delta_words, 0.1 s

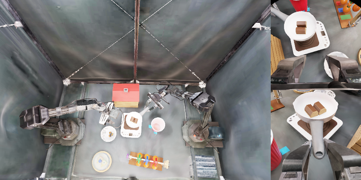R 102 1117 376, -70 42 -58, -65 -3 76, 20. L -119 1061 288, 49 85 -19, -35 0 -94, 46. Camera 1233, 2 90 43, 100 -2 0

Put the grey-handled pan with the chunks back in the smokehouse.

R right 41 up 20 away 7 tipaway 1 cw 7 tipleft 2 close 20 L right 0 open 1
